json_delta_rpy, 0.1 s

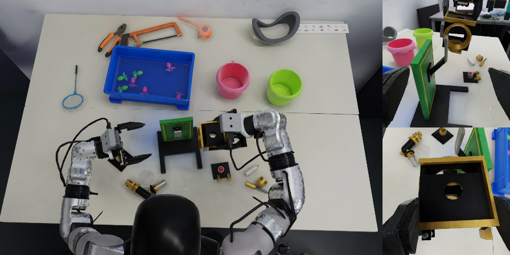R 325 -108 221, 0 74 -68, 99 11 11, 71. L 306 97 207, 26 -96 -7, -96 -26 -3, 83. Camera 24 -32 1079, 35 0 -94, 2 -100 1

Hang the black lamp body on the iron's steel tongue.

{"right": {"position": {"x": -2.2, "y": 1.6, "z": 7.1}, "rotation": {"roll": 0.0, "pitch": -0.6, "yaw": 1.2}, "grip": 0.37}}
